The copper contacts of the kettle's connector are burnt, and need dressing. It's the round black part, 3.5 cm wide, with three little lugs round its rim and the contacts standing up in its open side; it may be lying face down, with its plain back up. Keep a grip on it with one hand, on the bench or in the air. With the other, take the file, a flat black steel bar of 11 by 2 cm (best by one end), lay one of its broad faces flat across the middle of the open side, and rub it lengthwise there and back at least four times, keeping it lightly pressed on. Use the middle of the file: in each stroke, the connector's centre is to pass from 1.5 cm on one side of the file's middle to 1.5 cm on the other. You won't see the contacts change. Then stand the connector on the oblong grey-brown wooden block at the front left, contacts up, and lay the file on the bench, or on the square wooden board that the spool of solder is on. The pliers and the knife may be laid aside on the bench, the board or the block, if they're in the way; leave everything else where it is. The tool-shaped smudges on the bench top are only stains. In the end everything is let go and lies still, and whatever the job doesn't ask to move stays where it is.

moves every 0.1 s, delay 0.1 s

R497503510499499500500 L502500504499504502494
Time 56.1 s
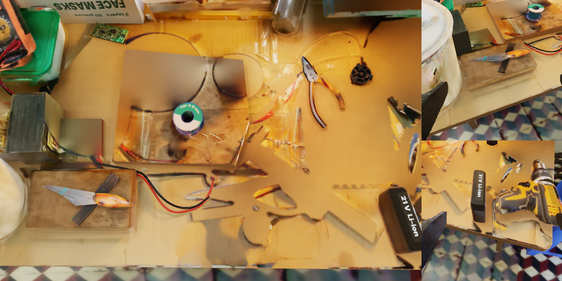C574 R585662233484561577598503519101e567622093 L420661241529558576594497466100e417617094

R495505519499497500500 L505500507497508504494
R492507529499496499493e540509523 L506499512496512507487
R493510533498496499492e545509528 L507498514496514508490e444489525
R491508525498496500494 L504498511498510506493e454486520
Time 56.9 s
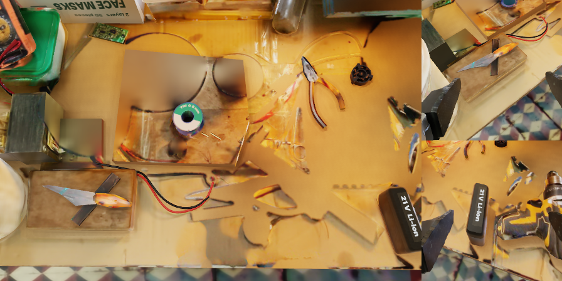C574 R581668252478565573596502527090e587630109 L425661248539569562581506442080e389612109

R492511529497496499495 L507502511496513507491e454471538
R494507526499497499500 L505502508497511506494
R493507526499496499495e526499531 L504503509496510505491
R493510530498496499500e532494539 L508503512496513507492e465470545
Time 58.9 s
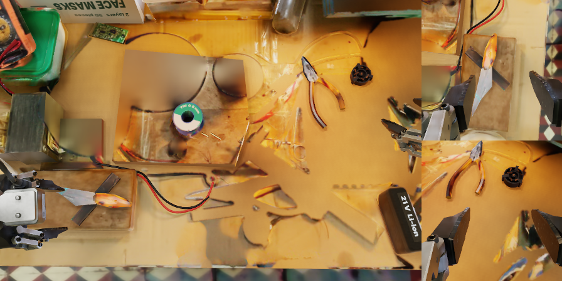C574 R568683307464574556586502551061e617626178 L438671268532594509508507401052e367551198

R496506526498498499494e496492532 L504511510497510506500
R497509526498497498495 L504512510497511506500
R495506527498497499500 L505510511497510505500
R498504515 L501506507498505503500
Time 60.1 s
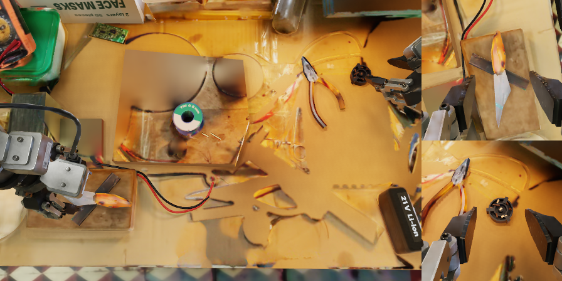C574 R565688326461577550582504557050e610622202 L441678275518598495481499402052e385547223

R497502507e499492510 L501503503499503502500
R498501506e501491509 L502502502
R501501502 L501501502e499504501
R503500501
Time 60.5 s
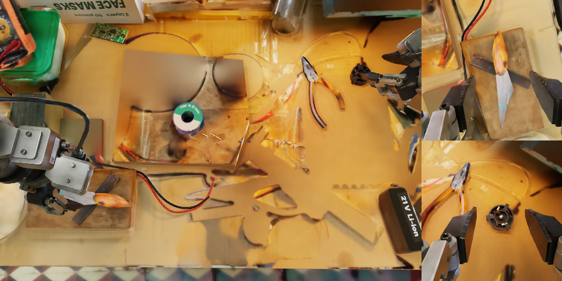C574 R563689328461578549581504559050e609620204 L442679276516599494478497403052e387547225

hold
hold
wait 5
R499507501 L500508499
R498514502 L500517499500498500500
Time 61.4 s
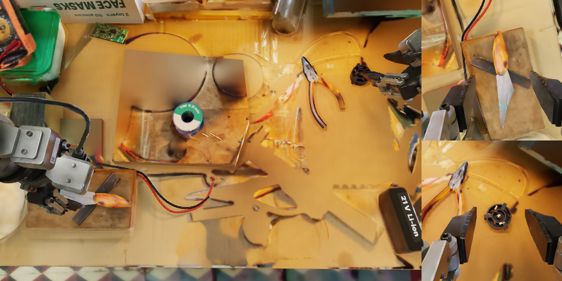C574 R564689329461578550581503558050e609620205 L442680276516599494477497403052e386549225

R496523502 L500525498500497500493
R495525502 L500527498500497500493
R497522501 L501522498499498500495
R498517501 L501517498
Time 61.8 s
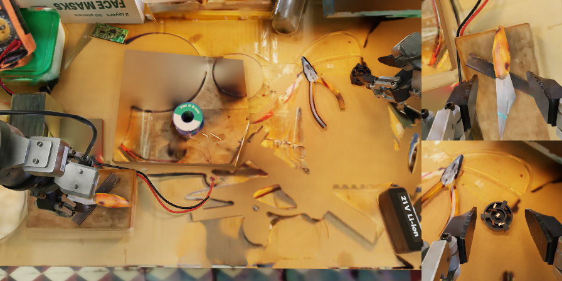C574 R563696330461577550581503558050e607622206 L441689276516599494481497402047e387553227

R498514500 L502514500
R497512500 L502513499500499500500
R497510500e497498505 L503511499
R497509500e498498504 L502509500
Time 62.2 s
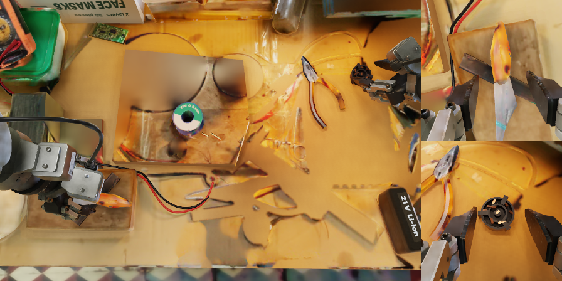C574 R562701331461578550581503558050e604623208 L441695276516599494483497402046e388557229

R498507500 L502507500
R499505501 L503506500
R497506501 L504506500
R497506501 L504506500
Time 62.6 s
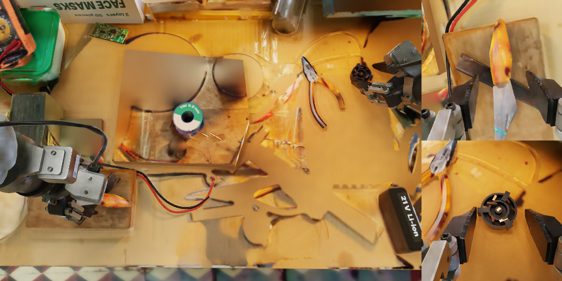C574 R562704331462578550581503558050e604623209 L441697276515599494483497402046e389558230

R497505500 L504505500
R497502500500499500460 L503502500500500499460
R497501500500499500460 L503500501500500499460
R497500500500500500461 L502499501500500499465
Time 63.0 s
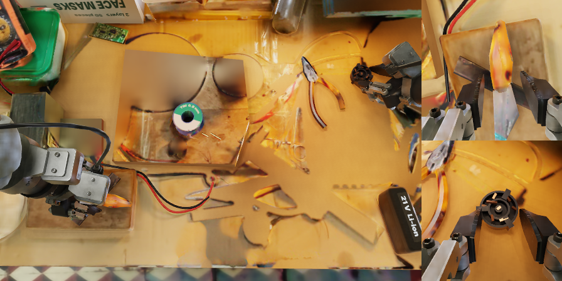C574 R562705331462578550581503558037e603623209 L442699275516599494483497402028e389559231

R497500500500500501467 L502500500500500500479
R497500499500499501467 L502500500500500500479
R497500499500499500467 L501500500500500500479
hold
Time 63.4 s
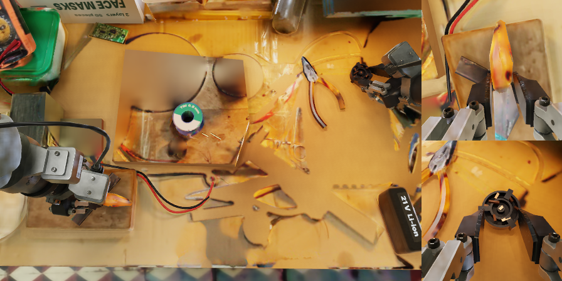C574 R562705331461578550581504559034e603623209 L442699276516599494483497401021e389559231

hold
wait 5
R500490500 L500491500
R500481500 L500482500
R495471493 L504472499
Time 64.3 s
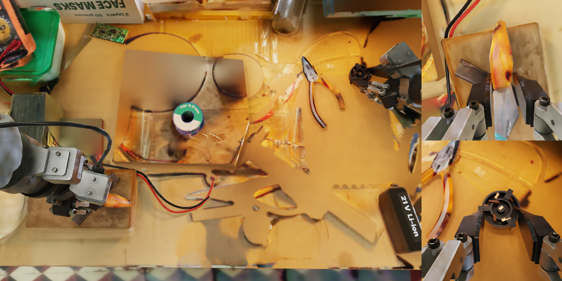C574 R561704331461578549581503559034e604623209 L443697275516599494483497402021e389558230

R489466485 L508467498
R479479476501498501490 L519478494501501499490
R475493471 L527491492501502499490
R476502468 L530499487
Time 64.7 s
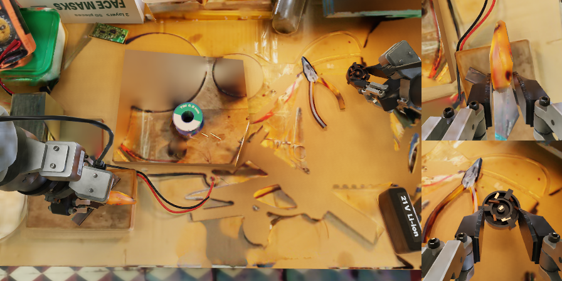C574 R556694325461577550581503559034e609621203 L447688274516599495483498402021e388553228

R477500469499498500490 L531501488500502500490
R477499470e511496487 L531503487500503500490
R478499471500498500490e512494487 L531504487
R478501468 L531503487
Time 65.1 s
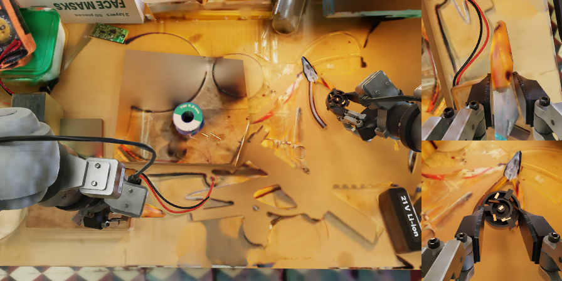C574 R547694313460578548580503560034e613622196 L459688269516599495480498402021e393553232

R476501468 L531503488499502500490
R477501469500498500490 L531503488
R478500470e508495490 L531503489500502500490
R479500470500498500490e509493492 L531503488
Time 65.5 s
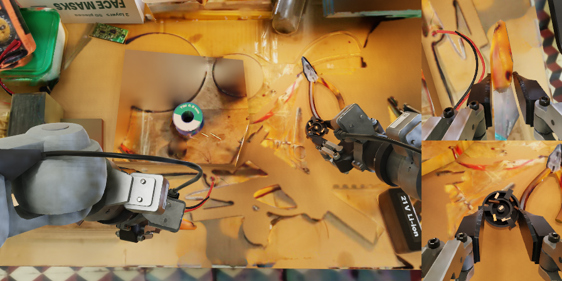C574 R537695301459578548578503562034e615623191 L472690265516599494478497402021e399555236

R478500469 L531503487500502500490
R477499469 L525509489e522502513
R477501468500498501490 L521515491500502500490e524503513
R479500472e506494497 L514517493
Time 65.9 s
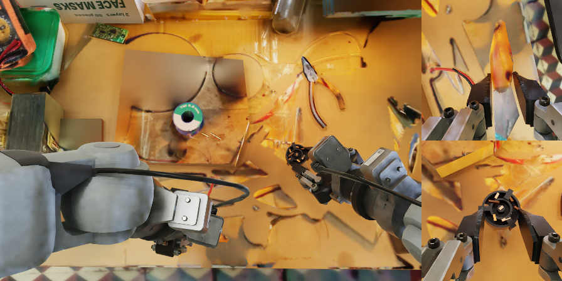C574 R528695290458578547577503564034e617622188 L483692260516599494476498403021e406557241

R488501482e506489503 L508511497
R493507488 L502513499
R496512492 L500516502e512503506
R495515491499499499490 L499518501e514502506
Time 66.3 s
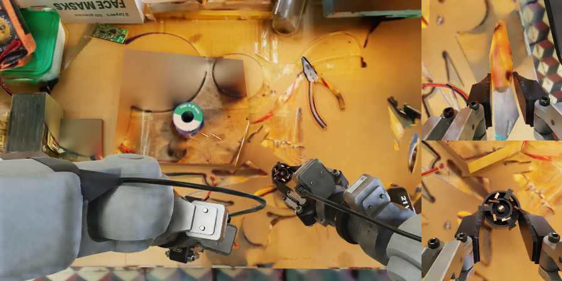C574 R523696283457577547576503564034e618620187 L487697258516599494475498403021e411560244

R495513492e500497506 L496515501
R499508497e502492508 L497509502
R503507500 L498507500
R505508502 L499507501
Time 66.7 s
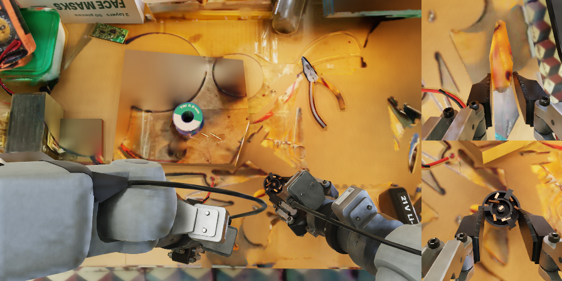C574 R520700280457578545575504566034e618620189 L487702258515599493475497403021e414561245

R504508502 L498507501e507499503
R503508501 L499507501e508498503
R501508500e501494507 L497506502
R502509500e502492508 L498505503
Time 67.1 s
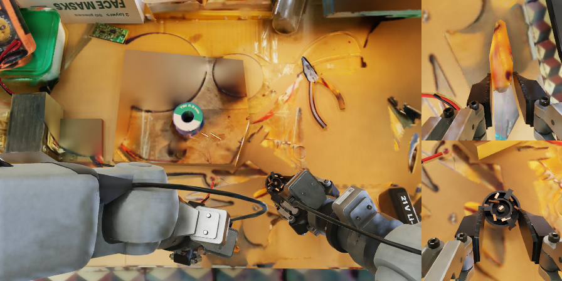C574 R520703280457578546576503565034e617620189 L487705258516599493475497403021e416562246

R504506502 L498505501
R506504503 L499503501
R504502502 L498502501
R504501502 L499501501
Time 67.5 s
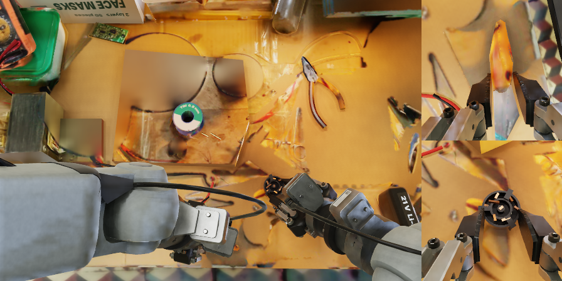C574 R520705280457578545575504566034e617619191 L487706258515599493476497403021e417562246

R503500502
R503500502
R503501501
R503501501
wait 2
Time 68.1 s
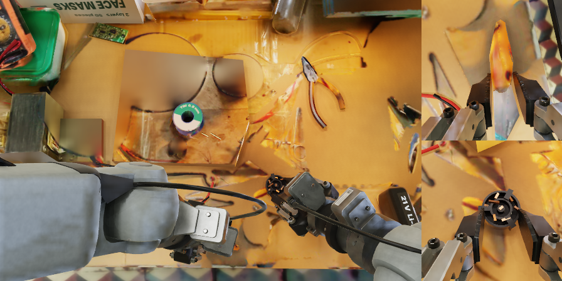C574 R521705280457578546576503565034e618619191 L487706258515599493476497403021e417563246

hold
hold
R500500500500500500520 L499500500500500500529
R500500500500500500520 L500500500500500500529
R500500500500500500517 L500500500500500500525
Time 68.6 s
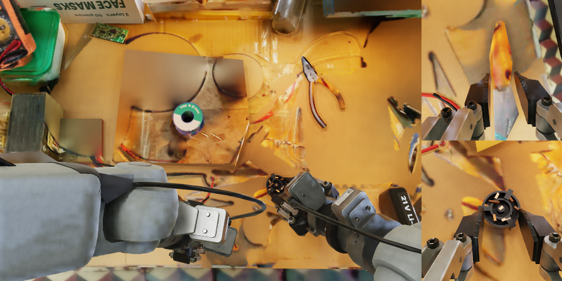C574 R521705280457578546576503565041e618619191 L486706258515599494475497403032e417563246

R500500500500500500505 L500500500500500499509
hold
hold
hold
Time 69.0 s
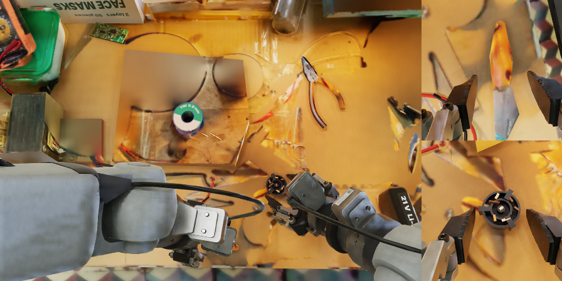C574 R521705280457578546576503565052e618619191 L486706258516599494475498403049e416562246

hold
R500497499 L499491500
R500495499 L499483500
R500492499 L494472502500497499500
R500489499 L490466503501495498500
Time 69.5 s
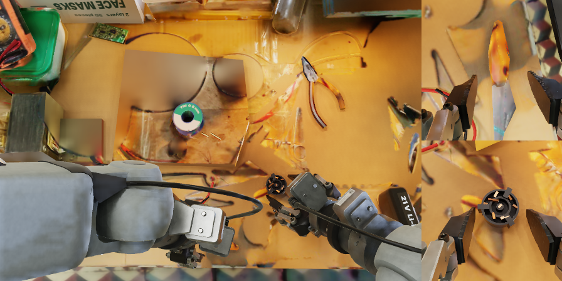C574 R522704280458578546576503565052e618618191 L485702258516598493476497403049e414560245

R500492499e505490504 L493477503501496499500
R499492499e505489505 L486487501501491497500e482487488
R500491498 L476490502502485495500e468491481
R500488498 L464492503502482495500
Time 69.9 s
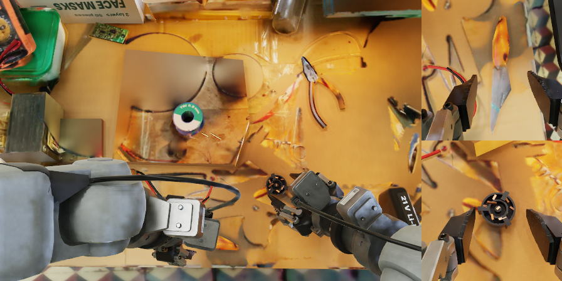C574 R522701280458578546576503565052e620615192 L481694260521598497487500401049e406554240

R500488497 L467493500501483494500
R500487498 L468493500501483494500
R500486497e506487502 L468492501502482494500
R501485497e507485503 L469492502502482494500
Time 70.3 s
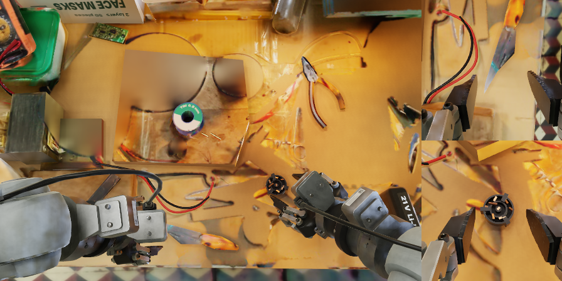C574 R523697279458578546576503565052e621612191 L467692261528596506513502401049e389554228

R501485497 L469492501502482494500e468501464
R501485496 L469492502502482494500
R501484495 L468492502501482494500
R502483496 L468492503502482494500
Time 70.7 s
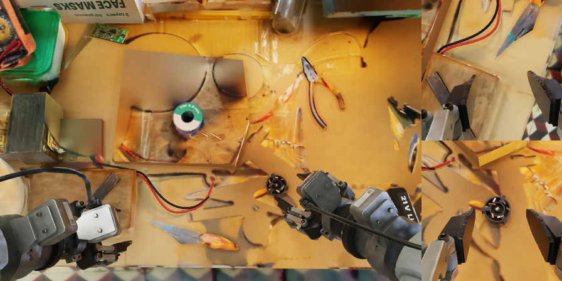C574 R524691278458578546576503565052e624608191 L454689263533593516538503408049e375555214

R502483496 L469492504503482494500
R502484496e507484500 L472493502502484494500
R501486496e506484501 L476494502501486495500
R501489496 L481494503501489496500
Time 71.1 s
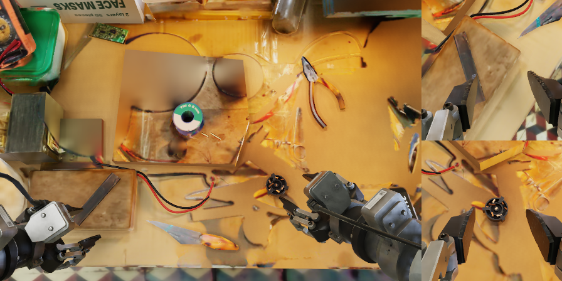C574 R526685276458578546576503565052e626603190 L441687264535590527560501420049e365558198

R499494497 L490496502501494498500
R499495498 L492497501501495498500
R500495498 L491496501501494498500
R500494498e503490502 L490497501501494498500
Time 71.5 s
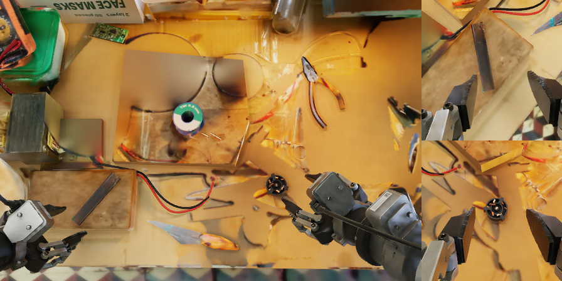C574 R526683276458578546576503565052e627601190 L436685265535588532567500426049e362561190

R499495498e502489504 L493497501501496498500
R499495498 L494498501500496499500
R499496498 L495497501500496499500
R500496498 L495497501501497499500
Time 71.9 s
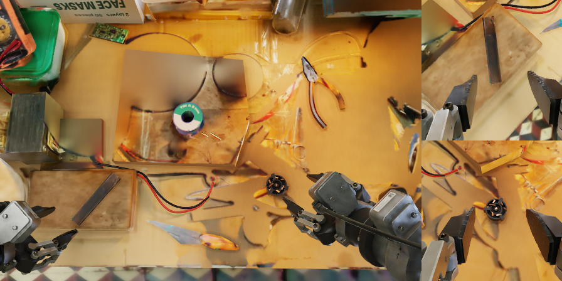C574 R527681275458578546576503565052e628598191 L433685266534588534572499431049e360562185

R500497498 L495497501501497499500
R499497498 L496498501
R498498499e501493503 L499498501
R499498499e501494503
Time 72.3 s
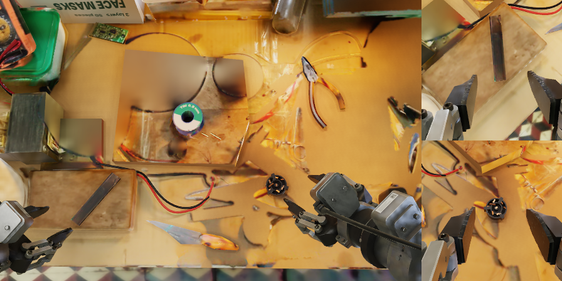C574 R527681275457578546576503565052e628597190 L431684266534587536574499433049e359563182

hold
hold
hold
hold
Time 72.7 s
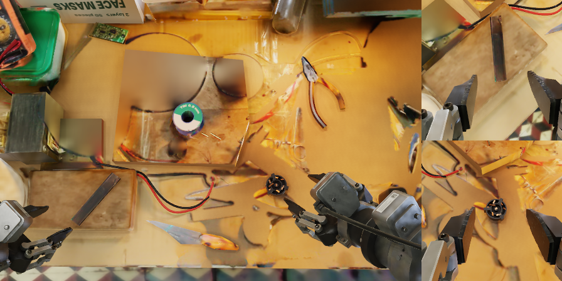C574 R527680275457578546576503565052e628596191 L431684266534587536575499433049e359563182

hold
hold
hold
L500508501500499499493
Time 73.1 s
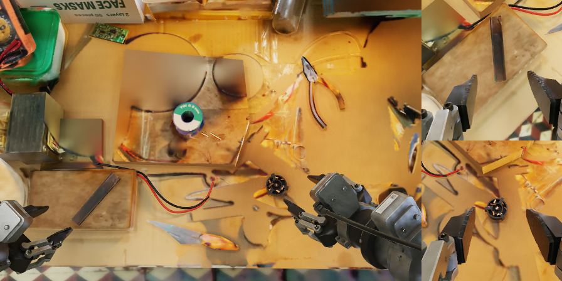C574 R527680275457578546576503565052e628596191 L431684266534587536574499433049e360563182

L501515502500499499493
L500523502499500501488
L501523502500500501491
L500520502500500500494
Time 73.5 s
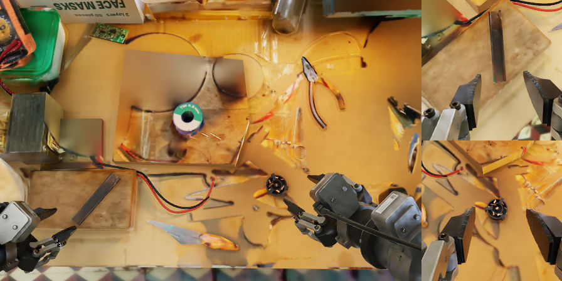C574 R527680275457578546576503565052e628596191 L432690267534587536575498434039e361563188

L500517501499500500494
L500513503
L501511503
L501509502
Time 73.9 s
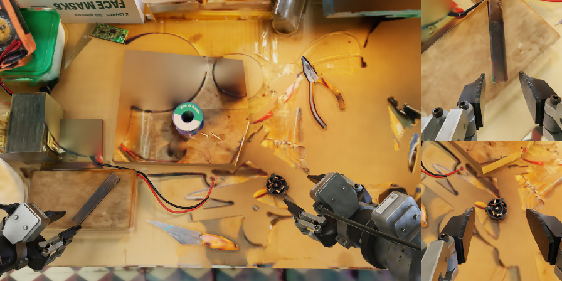C574 R527680275457578546576503565052e628596191 L432696267534587536575498434032e363564195

L500506502
L501506503
L501507503
L501507503
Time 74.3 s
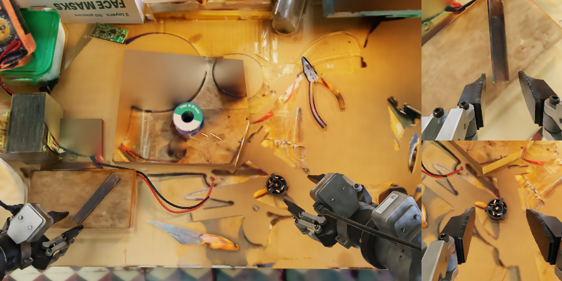C574 R527680275457578546576503565052e628596191 L432699267534587536575498434032e364564198

L500506502
L500503503501500500468
L500501502501500500468
L500501500500500500479
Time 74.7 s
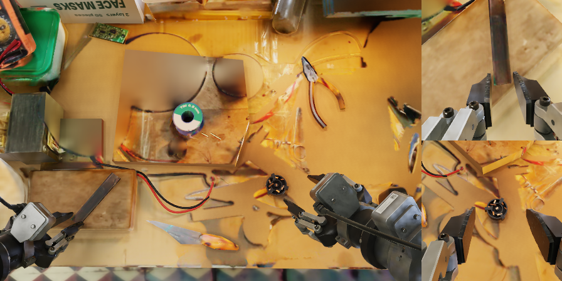C574 R527680275457578546576503565052e628596191 L433700268534587536575498434019e365565200

L500501500500500501483
L500501500500500501483
L500501500500500500483
hold
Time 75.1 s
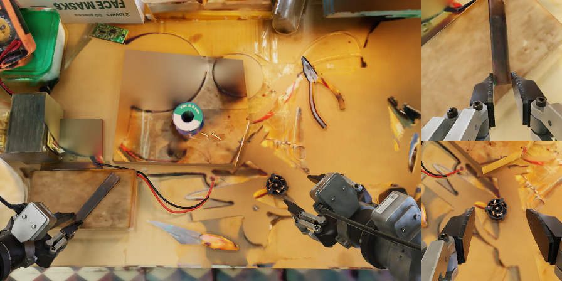C574 R527680275457578546576503565052e628596191 L433700268534587537575499434017e365565199

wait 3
R501500499504498497500 L500491496
R502499497507496495500 L500482492
R502498492509494492500 L512474493498503499490
R504498491510493490500 L523471495497507498490
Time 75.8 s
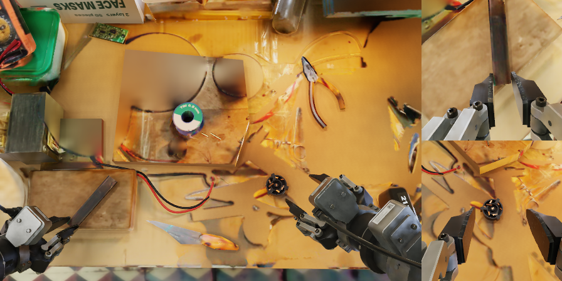C574 R528679275460577550573494568052e629595190 L432697265534587535575498434017e363564196

R501498492507495494500 L520476501499506498490
R501499494506495494500 L524486505497507497490
R503498494508494492500e502493501 L532492506495510497490
R502499493508495493500e502492501 L531493510496510498490
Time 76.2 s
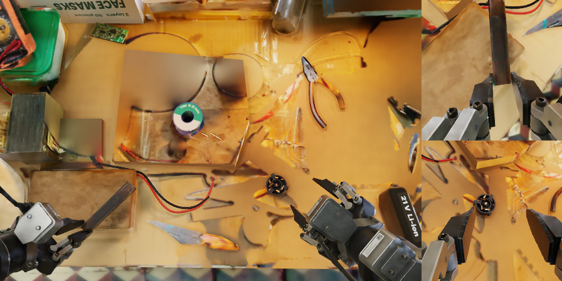C574 R529678272465575556566477572052e630594189 L442690264540588526567491426017e365561198

R503498493508495493500 L531495508495510497490
R503498493509494492500 L533495507494511497490
R503498494508494493500 L530494509496510498490
R502499493507494493500 L531494509496510498490
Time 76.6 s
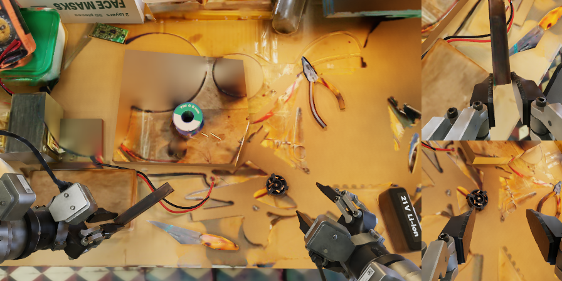C574 R530677271468571563557461572052e630592189 L455687266547588512555482418017e373558211

R504499493509494492500 L534495507494511497490
R502499493508495493500 L532495509495511497490e521504527
R503501491507495492500 L530495510495510498490e522506526
R503499492508494491500 L533495509495511497490
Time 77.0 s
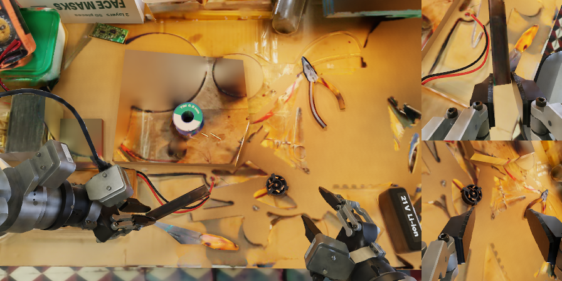C574 R532676269471566569546446571052e631591187 L468685267551586496540472413017e382558223

R503500492507495493500 L533494509496510497490
R503500493508495493495 L531495510496510497490
R504500493509494492495 L534495509495511497490
R503501492507495493500 L532496510495510497490
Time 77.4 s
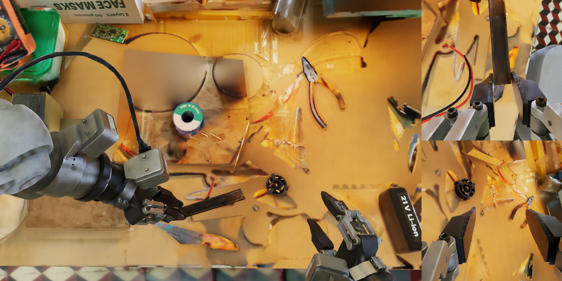C574 R533674267472561575535434567051e631591186 L479684268552583483527465411017e391559232

R504501492507495492500e500497502 L532495510495510497490
R503499493508495492500e500497502 L531496510496509498490
R503499494507495493500 L531496510497509498490
R501500496504497496500 L518497507498506498490
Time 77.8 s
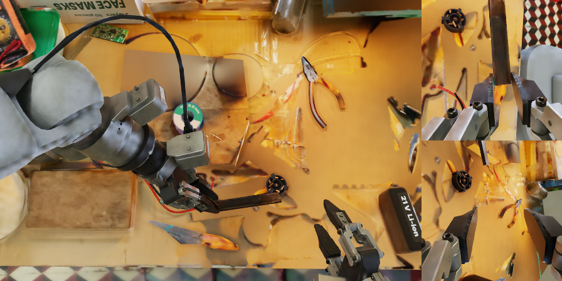C574 R534673264473554580520422559048e631590186 L494681270551579466511455411017e407563242

R502500497503498497500 L514498507498504498490
R501499498504497496500 L514498506498504499490
R502501497504498496500 L517498505498505499490
R502500498503498497500 L514497504499504498490
